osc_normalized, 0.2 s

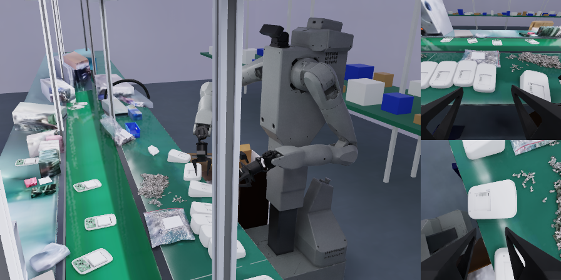R 504 3 72, 16 48 -86, 93 -36 -2, 55. L 451 256 139, 93 1 -36, 1 -100 -1, 89. Camera 1057 1634 883, -32 -88 -34, -94 34 0

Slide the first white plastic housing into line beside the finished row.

[0.018, -0.010, 0.009, 0.008, -0.007, -0.017, -0.22, 0.000, 0.000, 0.000, 0.000, 0.000, 0.000, -0.98]
